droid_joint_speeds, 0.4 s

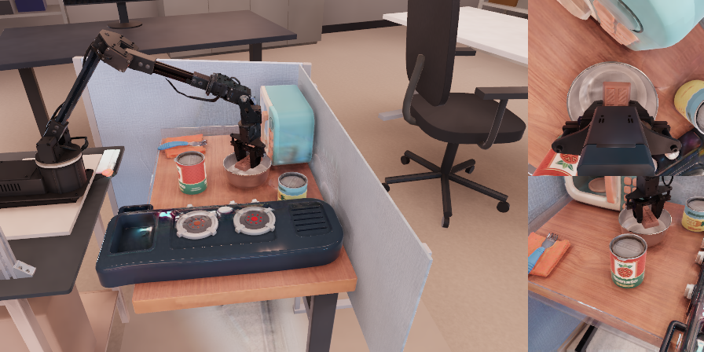R joints -3 36 -16 4 66 -50, 424 -16 59, 4 4 -100, 70 -71 1, 34. Camera 348 -822 537, 12 83 -55, 99 -14 0

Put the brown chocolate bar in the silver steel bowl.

[0.00, 0.11, 0.04, 0.01, -0.15, -0.01, 1.00]
